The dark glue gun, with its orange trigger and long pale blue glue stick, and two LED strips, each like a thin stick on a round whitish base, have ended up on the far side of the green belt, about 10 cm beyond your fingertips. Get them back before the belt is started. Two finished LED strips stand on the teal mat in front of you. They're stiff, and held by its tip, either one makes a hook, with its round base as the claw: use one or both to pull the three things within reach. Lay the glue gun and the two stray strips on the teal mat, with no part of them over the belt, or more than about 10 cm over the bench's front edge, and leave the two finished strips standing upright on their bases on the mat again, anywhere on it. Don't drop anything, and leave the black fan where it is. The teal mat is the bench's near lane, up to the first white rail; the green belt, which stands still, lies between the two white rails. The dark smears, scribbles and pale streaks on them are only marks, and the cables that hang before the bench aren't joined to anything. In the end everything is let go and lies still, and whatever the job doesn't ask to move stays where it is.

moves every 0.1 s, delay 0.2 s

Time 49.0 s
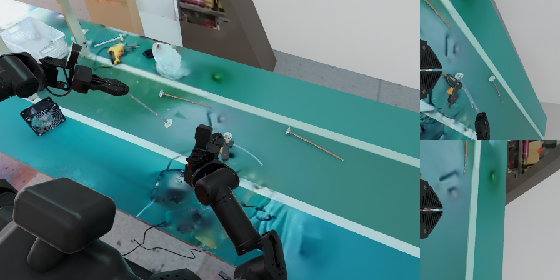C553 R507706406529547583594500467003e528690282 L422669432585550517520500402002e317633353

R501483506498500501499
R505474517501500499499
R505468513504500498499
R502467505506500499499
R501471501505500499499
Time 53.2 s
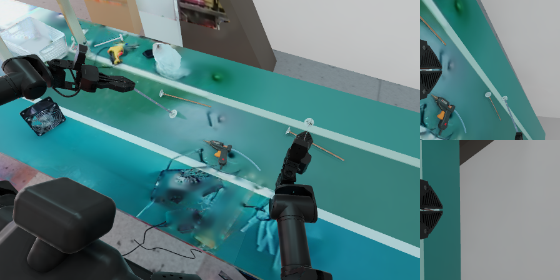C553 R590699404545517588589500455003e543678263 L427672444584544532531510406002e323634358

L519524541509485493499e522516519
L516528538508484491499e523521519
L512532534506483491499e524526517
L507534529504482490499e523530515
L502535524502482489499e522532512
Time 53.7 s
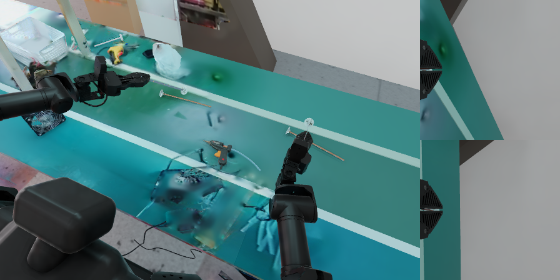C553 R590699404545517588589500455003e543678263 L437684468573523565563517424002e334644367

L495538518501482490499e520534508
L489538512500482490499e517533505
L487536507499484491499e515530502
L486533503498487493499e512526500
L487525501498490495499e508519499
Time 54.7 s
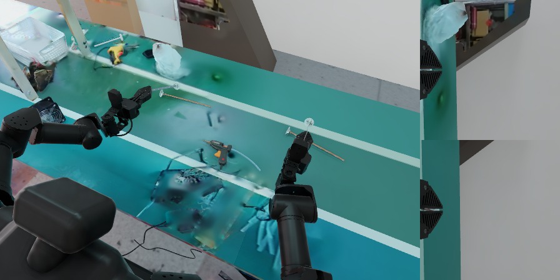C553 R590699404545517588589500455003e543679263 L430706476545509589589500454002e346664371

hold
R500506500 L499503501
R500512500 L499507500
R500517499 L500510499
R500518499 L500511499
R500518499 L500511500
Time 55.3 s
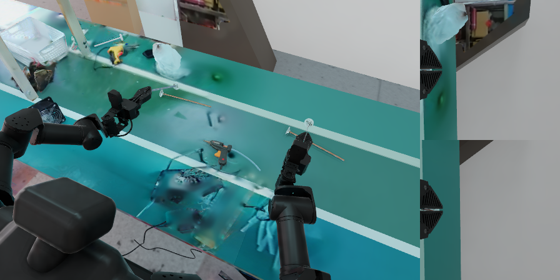C553 R590703404545516588589500455003e542680264 L430708476545509589589500455002e347665371

R500518499 L499511500
R499517500 L499510500
R499517500 L499510500
R500512500 L500507500
R500513498 L500506499
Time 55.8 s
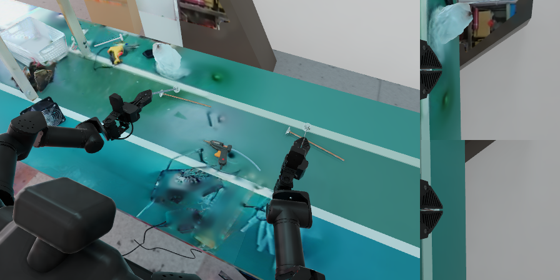C553 R590709404545516588589500455003e540683265 L430712476545509589589500455002e349668371

R500514498 L500507499
R498518498 L500509499
R498518498 L499510499
R499512498 L499506499
R497507493 L497503495
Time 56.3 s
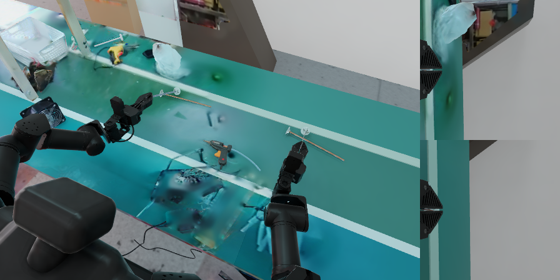C553 R590716404545516588589500455003e539685265 L430716475545509589589500455002e349670370

R495502489 L495501491
R495501486 L494501488
R495501486 L495500488
R495500486 L495499488
R495501485 L495500488
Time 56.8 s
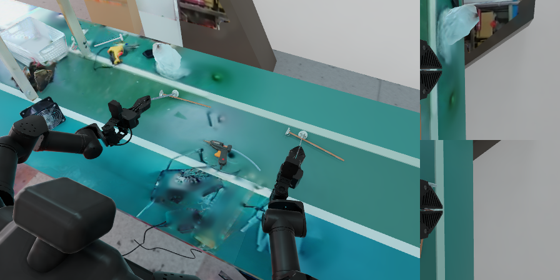C553 R586718398544517588589500455003e539685260 L427717470545509589589500455002e346669369

R495500485 L495500488
R495501485 L495500488
R498500490 L497500492
R498500490500500501499 L497499492
R496498488 L496498490
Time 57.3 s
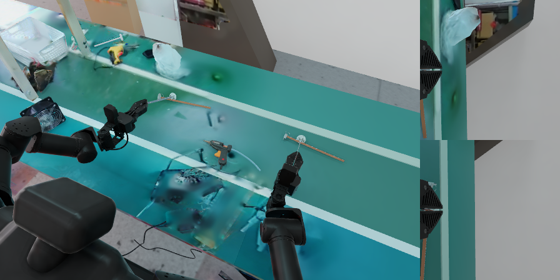C553 R583718393544517588589500455003e541684254 L425717465545509589589500455002e342668368

R496499486499501500499 L494498489499499500499
R495499486 L495498488
R495498486499500500499 L496498487
R495499485 L495500488499501501499
R498499490 L497500493
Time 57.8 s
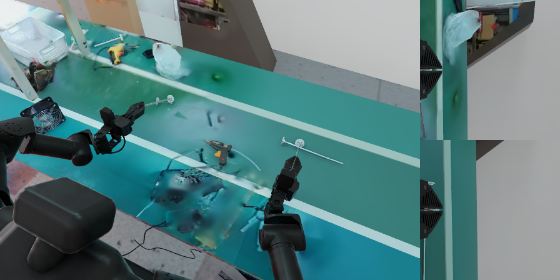C553 R580717387544518588589500455003e543680248 L422716460544510589590500456002e337665366

R495494486495500502499 L494493488496500502499
R492486480492501504499 L491487479492500504499
R490481477491500504499 L489480477491500504499
R488483477490499504499 L492480476491501504499
R490482478490500504499 L492481477491501504499
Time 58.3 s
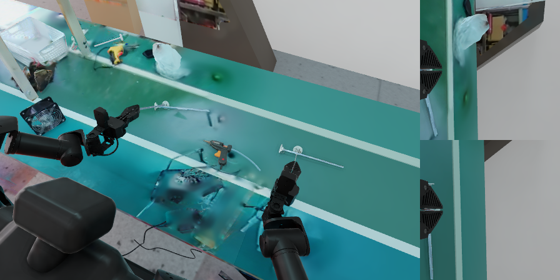C553 R576713378543529586589502455003e546670241 L417713452543521588590501456003e327659361

R491482479491500504499 L493482478491500504499
R490483480491500503499 L494482479491500504499
R492484480490500503499 L494481480491501504498
R492484482491499504499 L493482482492501503498
R494484483491500503499 L494483483492501503499
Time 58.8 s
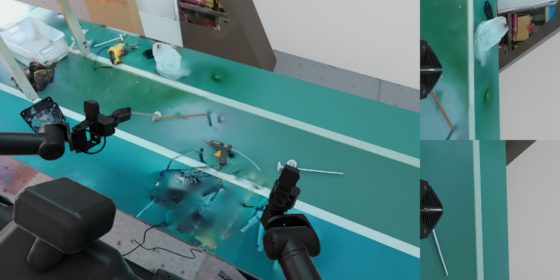C553 R571707367539547579589501455003e549652234 L412706441540541582590501456003e313652350

R494486485491500503499 L495484485492500504499
R495486487492500503499 L495485488493500504499
R498488491494500502499 L498486492495501503499
R499489495496500501499 L498488496497500502499
R505482505 L504481506
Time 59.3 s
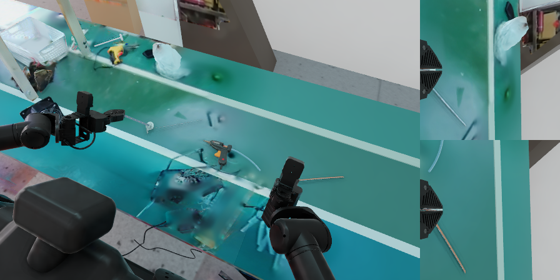C553 R567701360535561571589501455003e549644232 L409701433537555575589500455002e309651344

R510474515501501499499 L508475515501501500499
R508467514505501498499 L506467514505500498499
R503466506506500498499 L501467507506500497499
R501470500505500497499 L501471501505500497499
R501473500504500497499 L500473500504500498499
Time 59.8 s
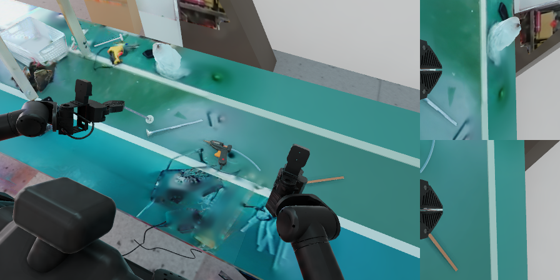C553 R569690364536559572589501455003e550645233 L411689437538552576589500455002e309649346

R500485499 L501485499
R501493500 L500494501
hold
hold
hold
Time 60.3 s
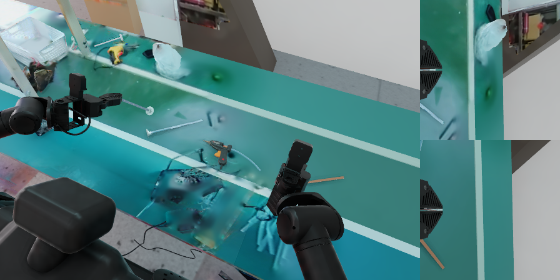C553 R569683364537556574589500455003e549641231 L411682437539549578589500455002e309648344

hold
L494502503499498501499e500500500
L479508511495493503499e501499501
L459516520490488506499e502497503
L443518523486484508499e503496504
L436516519483482508499e504496505
L437511510481483506499e504496506
L442507500480486504499e504497505
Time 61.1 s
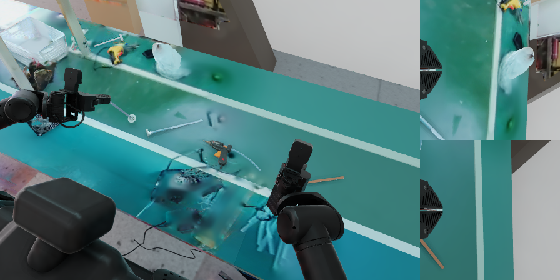C553 R569683364537556574589500455003e549641231 L389691444516569571597503476002e310647346

L451500494482489503499e504498506
L463494491484493501499e505498506
L474491490487496499499e504499505
L481490492491498498499e503500503
L490494495495499498499e501500502
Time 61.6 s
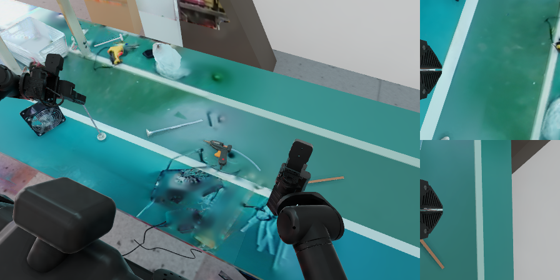C553 R569683364537556574589500455003e549641231 L366690439503589545600501491002e311645348

L496498499e500500501
hold
hold
hold
hold
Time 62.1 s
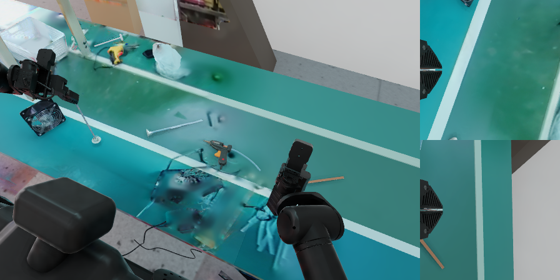C553 R570683363538556574589501454003e549641231 L364689439504590543600500492002e312645349

R508502496499503501499e500499499
R527507484495509503499e500499499
R548513467491517506499e500499499
R562514452488523508499e500500498
R563514439486526511499e500500499
R555511432487526514499e500500499
R544507430487524515499e500500499
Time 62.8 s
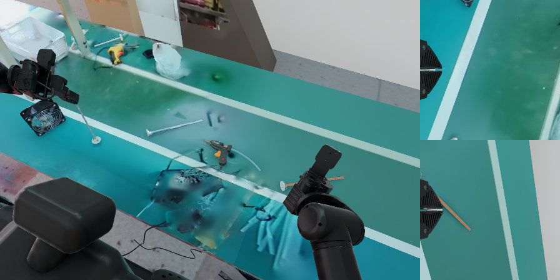C553 R595691340549576544567500425003e549641231 L364689439504590543600500492002e312645349

R533501433489521515499e500501500
R521496444492516515499e500500500
R513495453494512513499e500501500
R508494467497508509499e500501499
R505496480499504505499e500501499
